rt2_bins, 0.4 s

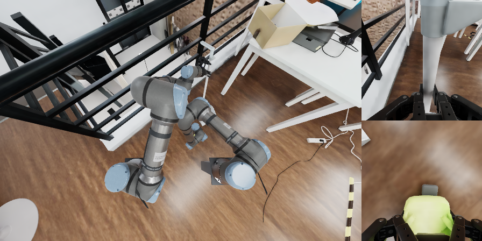R 367 -152 13, 0 0 -100, -100 9 0, 71. L 752 -242 614, 52 -64 -56, -70 -70 14, 21. Camera 78 -7 1322, 33 0 -94, -1 -100 0

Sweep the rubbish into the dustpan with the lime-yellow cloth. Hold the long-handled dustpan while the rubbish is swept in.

0 128 125 128 128 128 128 77 128 128 128 128 128 128 254
